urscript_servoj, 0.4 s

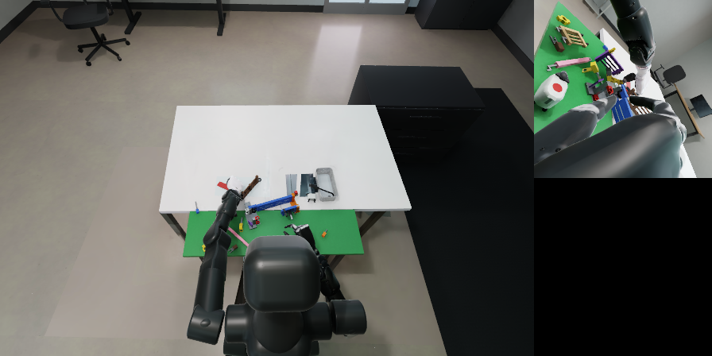R joints -1 -15 22 -24 -41 -2 -10, 369 -66 157, 51 83 -21, 59 -17 79, 15, tips 2 94 165, 2 130 184, -10 96 122, -27 101 119, -48 106 117. L joints -66 12 -40 73 78 -5 -14, 671 188 9, 24 43 -87, 87 -49 -1, 57, tips -5 90 166, -4 161 173, 7 110 114, 24 113 115, 42 111 114. Camera -88 40 1249, 56 -3 -83, -4 -100 1
servoj([-0.0250, -0.2661, 0.3810, -0.4152, -0.7137, -0.0355, -0.1763]) # right
rq_move(213) # right
set_thumb([0.002, 0.094, 0.165]) # right
set_index([0.002, 0.130, 0.184]) # right
set_middle([-0.010, 0.096, 0.122]) # right
set_ring([-0.027, 0.101, 0.119]) # right
set_little([-0.048, 0.106, 0.117]) # right
servoj([-1.1606, 0.2015, -0.7003, 1.2699, 1.3593, -0.0925, -0.2472]) # left
rq_move(103) # left
set_thumb([-0.005, 0.090, 0.166]) # left
set_index([-0.004, 0.161, 0.173]) # left
set_middle([0.007, 0.110, 0.114]) # left
set_ring([0.024, 0.113, 0.115]) # left
set_little([0.042, 0.111, 0.114]) # left

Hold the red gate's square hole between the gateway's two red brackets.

rq_move(199) # right
servoj([-1.1821, 0.1852, -0.7278, 1.3411, 1.3346, -0.1055, -0.2038]) # left
rq_move(86) # left
